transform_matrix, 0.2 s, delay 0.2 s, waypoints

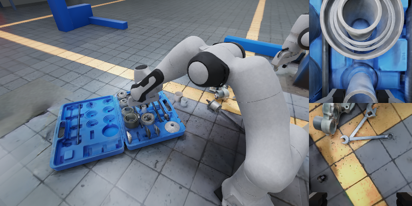R 329 -306 312, -1 1 -100, -1 -100 -1, 78. L 644 453 80, -1 0 -100, -17 -98 0, 34. Camera -43 746 759, 66 -36 -66, -48 -88 0
right matrix: 1.000 -0.009 -0.008 0.329 -0.009 -1.000 0.010 -0.306 -0.008 -0.010 -1.000 0.312; gripper: 0.078
left matrix: 0.985 -0.173 -0.006 0.644 -0.173 -0.985 0.001 0.453 -0.006 0.000 -1.000 0.080; gripper: 0.034

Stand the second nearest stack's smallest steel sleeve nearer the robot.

left matrix: 0.987 -0.163 -0.002 0.644 -0.163 -0.987 0.004 0.453 -0.003 -0.003 -1.000 0.104; gripper: 0.027
